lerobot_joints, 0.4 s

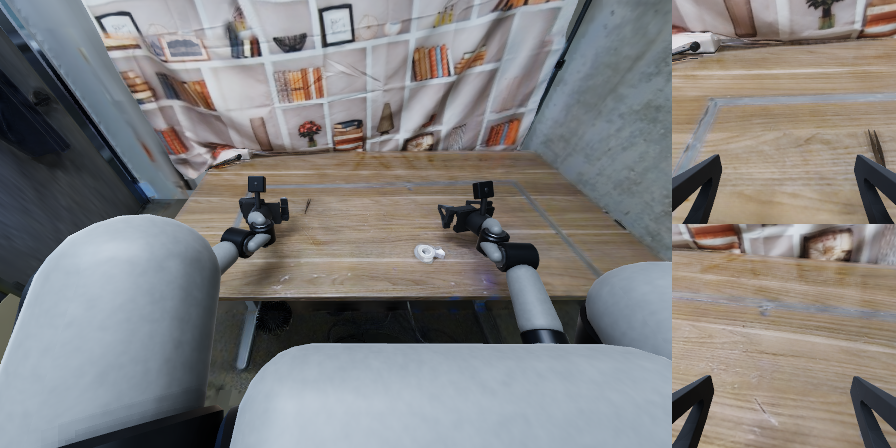R joints 14 22 14 -115 15 23 -20, 605 -296 85, 95 19 -26, 20 -98 1, 90. L joints -11 45 -26 -97 46 0 19, 635 268 82, 96 0 -26, 0 -100 -1, 89. Torso joints 708. Base. Camera 65 58 560, 70 1 -71, 0 -100 0
{"right_j1.pos": 13.6, "right_j2.pos": 22.0, "right_j3.pos": 14.2, "right_j4.pos": -114.7, "right_j5.pos": 15.4, "right_j6.pos": 22.8, "right_j7.pos": -20.1, "right_grip.pos": 100, "left_j1.pos": -10.9, "left_j2.pos": 44.6, "left_j3.pos": -25.9, "left_j4.pos": -96.8, "left_j5.pos": 45.5, "left_j6.pos": 0.1, "left_j7.pos": 19.3, "left_grip.pos": 99, "t1.pos": 708.4, "forward.pos": 0.0, "left.pos": 0.0, "turn_left.pos": 0.0}

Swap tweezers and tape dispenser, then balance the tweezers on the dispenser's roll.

{"right_j1.pos": 13.6, "right_j2.pos": 22.0, "right_j3.pos": 14.2, "right_j4.pos": -114.7, "right_j5.pos": 15.4, "right_j6.pos": 22.8, "right_j7.pos": -20.1, "right_grip.pos": 99, "left_j1.pos": -10.9, "left_j2.pos": 44.6, "left_j3.pos": -25.9, "left_j4.pos": -96.8, "left_j5.pos": 45.5, "left_j6.pos": 0.1, "left_j7.pos": 19.3, "left_grip.pos": 99, "t1.pos": 708.3, "forward.pos": 20.1, "left.pos": 0.0, "turn_left.pos": 0.0}
